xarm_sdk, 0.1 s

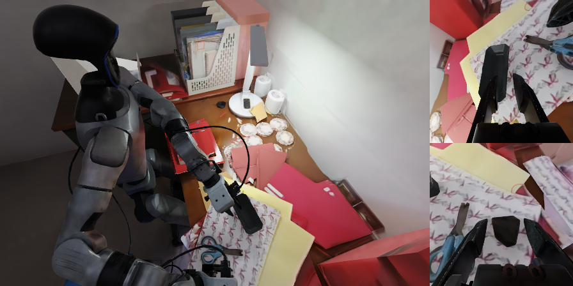R 182 -446 72, 69 -18 -70, -31 -95 -6, 59. L 254 -286 108, 40 -63 -66, -91 -20 -36, 22. Camera 150 -427 647, 18 57 -80, 95 -30 0
right.set_servo_cartesian([181.8, -446.2, 71.7, -174.8, -45.1, -21.7])
right.set_gripper_position(610)
left.set_servo_cartesian([254.1, -285.7, 107.7, -151.6, -41.1, -97.4])
left.set_gripper_position(225)

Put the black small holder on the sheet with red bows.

right.set_servo_cartesian([183.5, -446.1, 82.4, -174.8, -45.4, -21.3])
right.set_gripper_position(608)
left.set_servo_cartesian([254.2, -285.6, 120.4, -151.6, -41.3, -97.4])
left.set_gripper_position(226)
